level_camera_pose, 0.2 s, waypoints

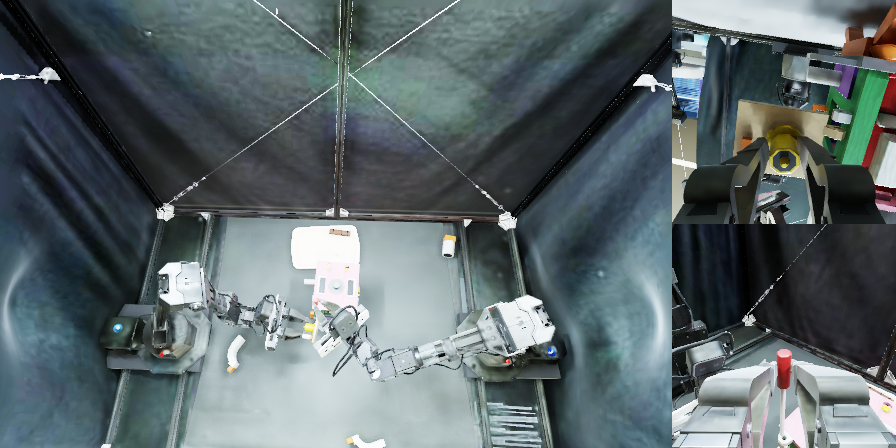R -26 987 263, -63 21 75, 77 -2 64, 11. L -52 1141 233, 99 -1 -16, 16 15 98, 21. Camera 1254, 2 90 44, 100 -2 0
R494747316437521575577498564011 L487785308599499484516515598021

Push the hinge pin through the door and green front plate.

R494750316438522575577496564000 L487785308599499484516515598000
